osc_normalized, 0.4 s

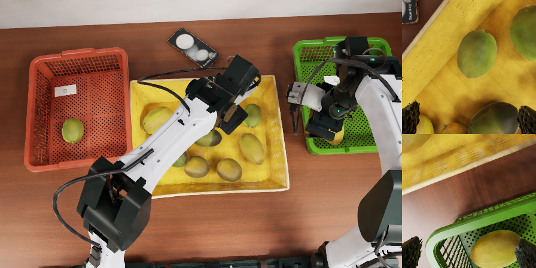R 342 -251 147, 5 16 -99, 93 -36 -1, 79. L 393 -27 141, 42 -6 -91, -69 -67 -28, 77. Camera 41 24 898, 35 0 -94, -4 -100 -1

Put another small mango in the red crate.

[0.000, 0.000, 0.000, 0.000, 0.000, 0.000, -0.78, 0.049, -0.016, -0.095, -0.038, 0.046, -0.029, -0.73]
